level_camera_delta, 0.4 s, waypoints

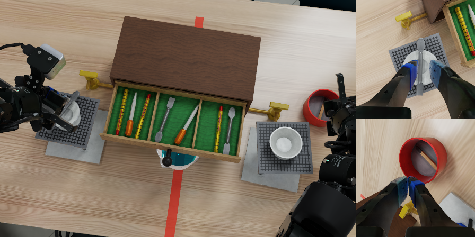R 314 807 291, 8 82 56, 22 54 -81, 0. L -214 719 275, 27 86 42, 84 0 -54, 14. Camera 899, 0 95 31, 100 0 0

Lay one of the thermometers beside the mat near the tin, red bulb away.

R433454511493464479502 L500500500500500500499
